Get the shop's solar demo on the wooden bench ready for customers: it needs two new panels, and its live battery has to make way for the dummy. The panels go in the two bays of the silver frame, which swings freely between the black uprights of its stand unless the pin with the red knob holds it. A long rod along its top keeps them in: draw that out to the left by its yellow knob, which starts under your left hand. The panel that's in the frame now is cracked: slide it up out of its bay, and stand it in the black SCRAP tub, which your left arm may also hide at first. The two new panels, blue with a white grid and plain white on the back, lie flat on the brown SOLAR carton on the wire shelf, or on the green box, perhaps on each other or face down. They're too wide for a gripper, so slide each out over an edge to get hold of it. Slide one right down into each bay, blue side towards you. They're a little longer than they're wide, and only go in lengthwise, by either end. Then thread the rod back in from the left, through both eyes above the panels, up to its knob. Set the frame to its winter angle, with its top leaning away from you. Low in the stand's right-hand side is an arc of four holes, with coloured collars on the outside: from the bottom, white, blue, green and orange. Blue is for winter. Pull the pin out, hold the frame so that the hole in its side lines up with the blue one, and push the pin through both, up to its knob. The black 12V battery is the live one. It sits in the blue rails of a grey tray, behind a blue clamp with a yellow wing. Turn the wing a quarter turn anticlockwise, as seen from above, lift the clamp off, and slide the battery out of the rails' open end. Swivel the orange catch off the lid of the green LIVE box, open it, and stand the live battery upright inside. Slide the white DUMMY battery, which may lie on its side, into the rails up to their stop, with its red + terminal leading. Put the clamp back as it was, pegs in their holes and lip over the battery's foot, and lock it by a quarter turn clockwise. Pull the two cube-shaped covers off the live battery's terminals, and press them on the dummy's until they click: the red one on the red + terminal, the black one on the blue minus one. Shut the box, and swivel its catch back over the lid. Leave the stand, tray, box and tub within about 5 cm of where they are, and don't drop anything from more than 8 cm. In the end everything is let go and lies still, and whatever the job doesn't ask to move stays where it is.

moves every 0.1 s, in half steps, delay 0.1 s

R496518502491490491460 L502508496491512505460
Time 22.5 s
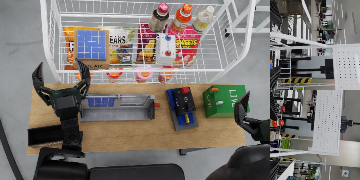C571 R606644304482490598598492517090e616639159 L465662321473505596596506526090e476654172

R491538505484480480460 L505516492483526511460
R493540505482476476460e609486516 L499516488478528516460
R493540507480478476471e622480525 L499516486478528516469e425458489
R491542505480476474487 L503514488481530514485e426456495
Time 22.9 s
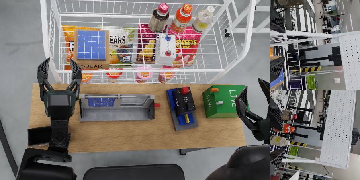C571 R605652305469505595593483532050e629637161 L466665320489516598598515508051e466649170

R492540503480476476494 L501516488481530514493
R491540505482476478500 L501518488479528514500
R489538507482476478500 L501516488478528516500
R489540507480478476500 L501514488481528514500
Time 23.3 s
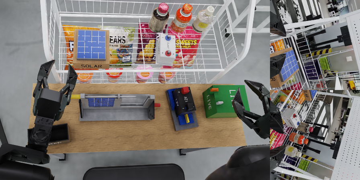C571 R603662306455525586582474551041e645635168 L468669317509530595596524483041e453640171

R487538507482476476500 L501516488481528514500
R481536506482476476500 L499520488479528514500
R483540509482478476500 L499520490479530514500
R473538506482476478500 L497518490481528514500
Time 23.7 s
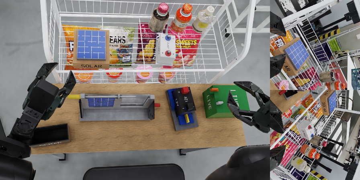C571 R600671307448546572567470568041e657635180 L469673315525546585586529459041e441632176

R471540505480476478500 L497520488481528514500
R465542505480476476500 L499520488479528514500
R461542505482476476500 L497520490478528516500
R453542504482476476500 L499516492481528514500
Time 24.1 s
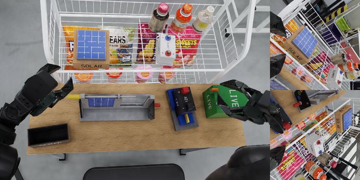C571 R593680307446564555549471582041e666634200 L470677312537561570572529437041e432622184

R449544505480476476500 L499518490481528514500
R443540505480476478500 L501518490479530514500
R445540507482476478500 L501518490479530514500
R467522507491486487500 L498510496489516509500
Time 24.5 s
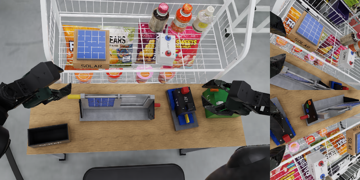C571 R584688307449578537532477592041e668635222 L471680310543573554556525421041e425613194

R465524507489486485500 L499514494487516507500
R454538502482480478500 L503518486481524510500
R463522505489486487500 L496510496489516509500
R469526507489488487500 L499512494489518509500
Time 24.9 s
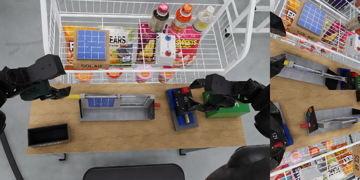C571 R574695308456588521515485598041e659637242 L471683308544581537540519410041e421600207

R458540502484482480500 L503518486481524510500
R465526505489486487500 L489512493487516513500
R473530508491488487500 L493520487487516511500
R467544505487486485500 L501518488485520509500
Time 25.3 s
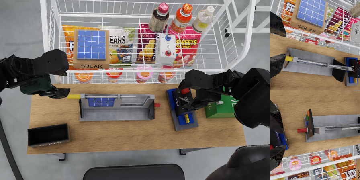C571 R567700308463592510505491600041e652637253 L471685307543586525528514405041e421582221

R460542502487486485500 L502512496487518509500
R479538506495494490500 L499512494489514507500
R488536503 L500508496491512505500
R494534499498498498500 L500506498494508503500
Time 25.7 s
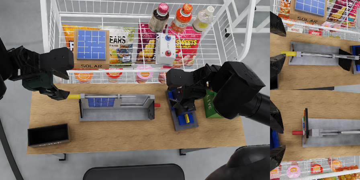C571 R560709308471596501496498600041e641638262 L471688305540591511514505401041e425576232

R492528497 L502504498496506502500
R494522499 L500504496496506502500
R496518500 L500504498496506502500
R496518498 L500504500498504504500
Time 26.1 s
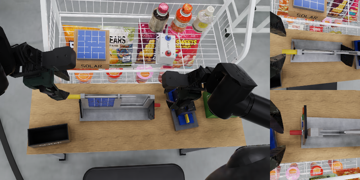C571 R559714309472596500495499600041e639639262 L471689304539592506510503401041e426575236

R496518498 L500502498498504504500
R496518498498500498500 L502502496498504502500
R496516498 L502502498498504502500
R498508500
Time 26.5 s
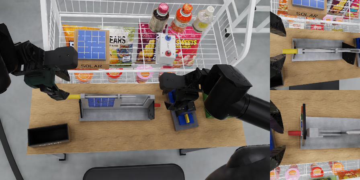C571 R558717308472596499495500600041e638640262 L471689304537593503507501400041e428574238

hold
hold
hold
R493518493498498500500 L505518488498500500500
R487534485 L512534479496500500500
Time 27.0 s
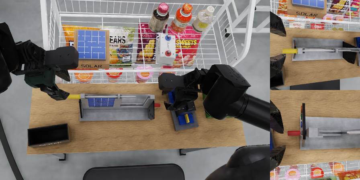C571 R558718308473596499495500600041e637641262 L472690304537593503506501400041e428574239

R491528485 L510524481
R495520490 L509514489
R494518495 L507516493
R493522493 L509522491
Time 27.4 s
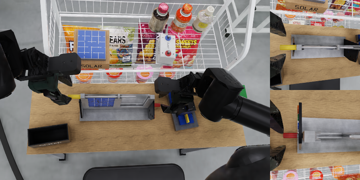C571 R556723306473596498494500600041e635643261 L473694301537593501506499400041e428576240

R494524495 L510522495
R494524495 L510518497
R496522496 L506516499
R496518496 L506514501
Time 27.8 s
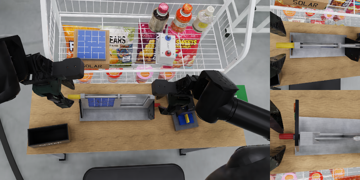C571 R554727306473596498494500600041e633644260 L475698300537593501506499400041e429577242

R496516498 L506514501
R496516498 L506512501
R496516498 L506512501
R498514498 L506510501
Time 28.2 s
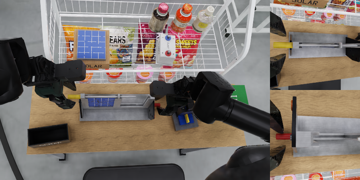C571 R553730306473596498494500600041e631645260 L476701300537593501506499400041e430579244

R500508496 L504506500
R500504496
hold
hold
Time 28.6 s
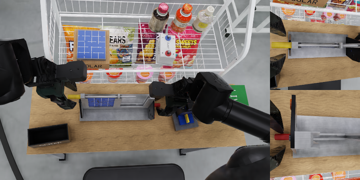C571 R553731306473596498494500600041e631646259 L476702300537593501506499400041e430579245

hold
R500502498500500500466 L500500500500500500465
R500500500500500500466 L500500500500500500465
R500500500500500500475 L500500500500500500473
R500500500500500500492 L500500500500500500491
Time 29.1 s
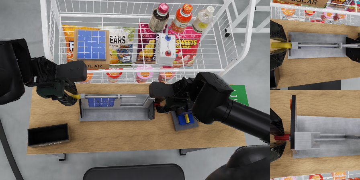C571 R553732306473596498494500600014e631646259 L476702300537593501506499400015e430579245

R512500501 L500500500500500500495
R526500502 L500500500500500500495
R536500503 L500500500500500500495
R534498501
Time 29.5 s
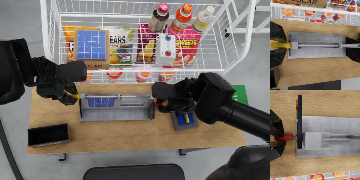C571 R557732306473596498494500600011e633645259 L476702300537593501506499400012e430579245

R518498502
R505496490 L499500508
R500494482 L498502518
R500494480 L498504520
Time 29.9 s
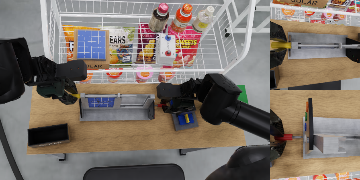C571 R560732305473596498494500600011e636645257 L476702300537593501506499400012e430579245

R499494486 L497504516
R501494488 L497504512
R503496488 L497504512
R501496486 L499506512
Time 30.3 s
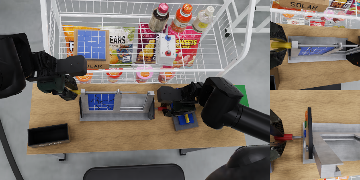C571 R560731301473596498494501600011e638645256 L476703304537593501506499400012e432580248

R499496486 L499506512
R501496492 L497504506
hold
hold
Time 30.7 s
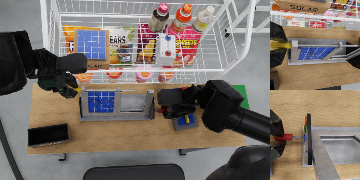C571 R560730299473596498494501600011e639645255 L476704306537593501506499400012e433581249

hold
R500500502500502500490 L500500500
R496500502500506500490
R488500501
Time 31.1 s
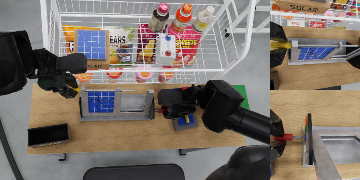C571 R560730299473596498495501600011e639645255 L476704306537593501506499400012e433581249

R484498499
R484500501
R484500501
R482498498
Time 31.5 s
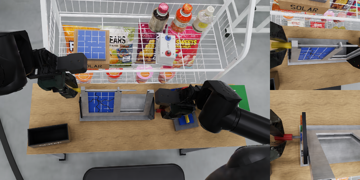C571 R558730299473596499497500600011e637646255 L476704306537593501506499400012e433581249

R482498498
R486498501
R488498501
R486500499
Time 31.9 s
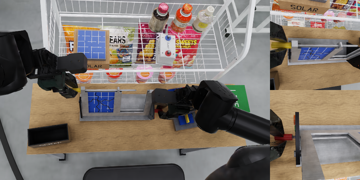C571 R555730299473596499497500600011e634647255 L476704306537593501506499400012e433581249

R488498499
R492498499
R494498499
R494498499
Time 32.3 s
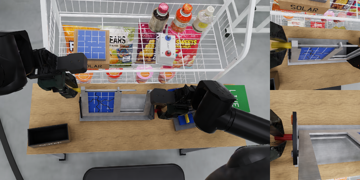C571 R554730299473596499497501600011e633647256 L476704306537593501506499400012e433581249

R494498499
R494498499
R494498499
R494498499
R494498499
R494500499
R496500500
R494498499
R494498499
R496498500
R494498499500498502490
R492498499
R492498499
R494498499
R494498497
R494498497
R494498499
R494498499
R494498497
R494498497
R494498499
R494498499
R494498499
R494498499
R494498497
R498500500500498500524
R502500500500500500524
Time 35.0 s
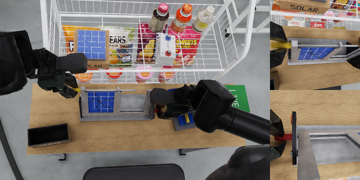C571 R554730299473596498496501600012e633647256 L476704306537593501506499400012e433581249

R510478503498502500520
R520454506498502500508
R513448515495502506500
R507458515489504509500
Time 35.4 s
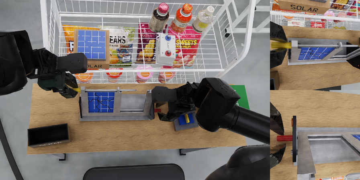C571 R554726299472596497496502600033e635646257 L476704306537593501506499400012e433581249

R504466520482506517500
R502468526478508522500
R509474531476510522500
R506478527476508522500
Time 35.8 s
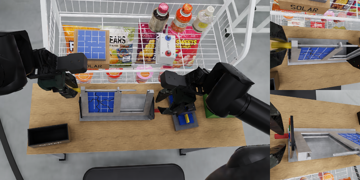C571 R551716302457589484496516599034e637644258 L476704306537593501506499400012e433581249

R504480526476510522500
R502478526474510524500
R500480524474508524500
R498482526476508520500
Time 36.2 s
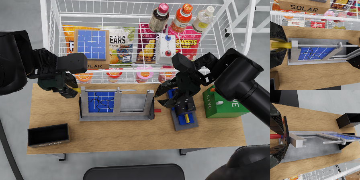C571 R549710305440575470495533594034e636643259 L476704306537593501506499400012e433581249

R488486521483506515500
R486492517489506509500
R493498509494504503500
R495502506
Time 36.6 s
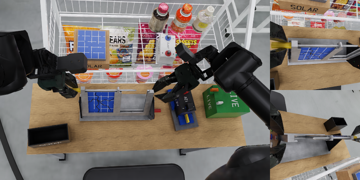C571 R545707308432564465493543590034e631644262 L476704306537593501506499400012e433581249

R492502503
R492502503
R496504504
R496506504
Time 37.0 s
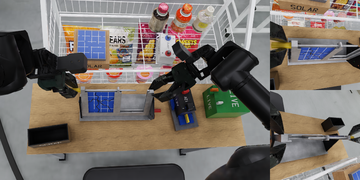C571 R542706308431563464493543590034e629644262 L476704306537593501506499400012e433581249

R494506501
R498506502
R504506502
R510506505
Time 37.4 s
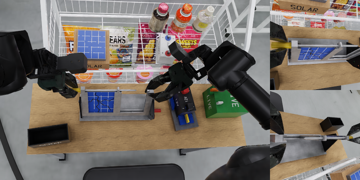C571 R539706308431563464493543590034e627644263 L476704306537593501506499400012e433581249

R510506505
R510506503
R508504503
R506502503
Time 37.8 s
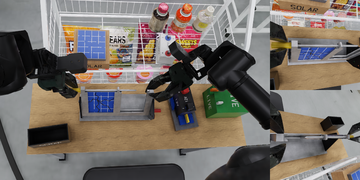C571 R540706308432564465494543590034e627644263 L476704306537593501506499400012e433581249

hold
hold
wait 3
R502500498498500502476
R502500498498500502476
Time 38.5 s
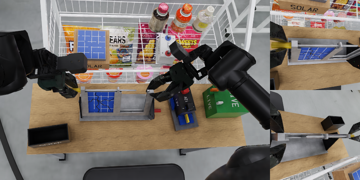C571 R540707308432564465494544590031e628644263 L476704306537593501506499400012e433581249

R500500500500500502482
R498500500500500500493
R498500500500500500494 L470500497
R498500500500500500494 L440500497
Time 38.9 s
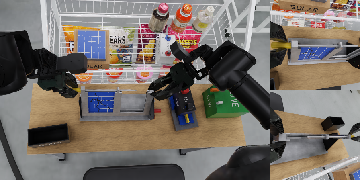C571 R541707308432564464494544590016e628644263 L476703306537593501505499400012e432581249

R500500500500500500504 L434502498
L434502498
L428500498
L432502498
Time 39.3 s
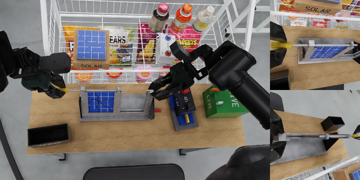C571 R541707308432564464494544590016e628644263 L466703305538593501505499400012e430582245

L434502498
L428502498
L432504498
L434502496
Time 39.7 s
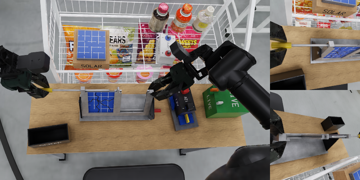C571 R541707308432564464494544590016e628644263 L451703304538593501505499400012e428585242

L428500498
L434502498
L434502498
L428500498
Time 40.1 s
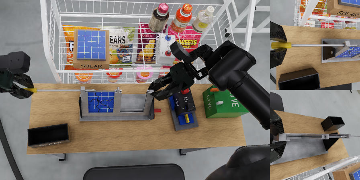C571 R541707308432564464494544590016e628644263 L439704304538593501505499400012e427589241

L432502498
L436502496
L434500494
L464494481
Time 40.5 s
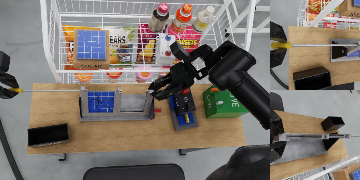C571 R541707308432564464494544590016e628644263 L426703303538592501505499400012e428593241

L503488466
L543480464
L561480465
L569480466
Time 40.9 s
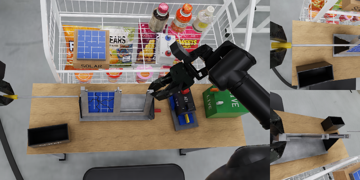C571 R541707308432564464494544590016e628644263 L427702295536593500506498400012e424590234

L546486480
L546490480
L551492472
L569492464500500500490
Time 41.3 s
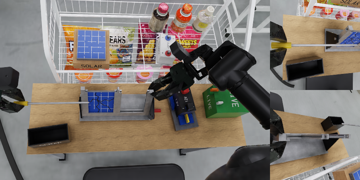C571 R541707308432564464494544590016e628644263 L437700290536593501506498400012e421589222

L548490484
L551500493
L554512485
L571516474
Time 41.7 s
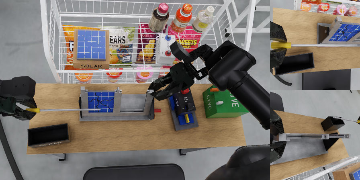C571 R541707308432564464494544590016e628644263 L447700285536593500506498400012e420596210

L543506488
L539518489
L547532488
L560540475
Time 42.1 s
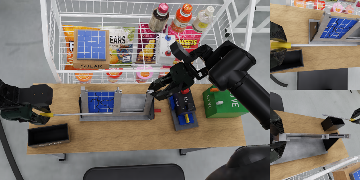C571 R541707308432564464494544590016e628644263 L458703283536593502507500400012e420597210

L534528479e503456554
L532530477
L548538482
L560542479
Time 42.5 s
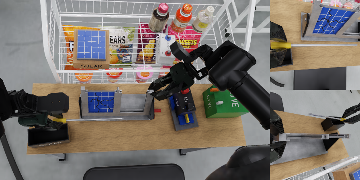C571 R541707308432564464494544590016e628644263 L467709280536593502507499400012e421589221

L535526485
L535526485
L547534490
L560540481
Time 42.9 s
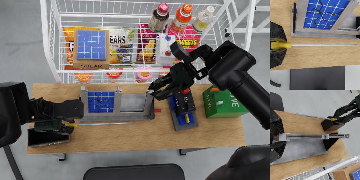C571 R541707308432564464494544590016e628644263 L476716277536593502506499400012e423588231

L535526485
L535526485
L547536490
L554538485
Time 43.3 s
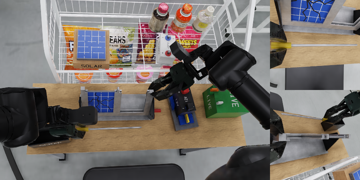C571 R541707308432564464494544590016e628644263 L484721275536593502507499400012e426590239

L541536486
L531536491
L514522495
L506522499
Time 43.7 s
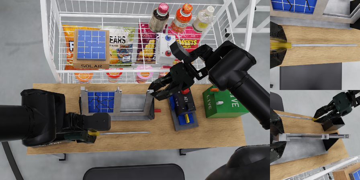C571 R541707308432564464494544590016e628644263 L494729272537593501506498400012e432595248

L504528502
L506530499
L502518500
L498514502
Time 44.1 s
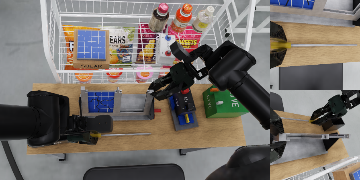C571 R541707308432564464494544590016e628644263 L496734272536593501506498400012e434599251

L498514504
L498516502
L500516502
L498516504
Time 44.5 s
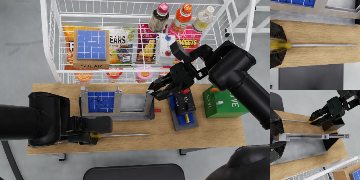C571 R541707308432564464494544590016e628644263 L496736272536593501506498400012e435600252

L498516504
L498510504
L498504502
L500500500
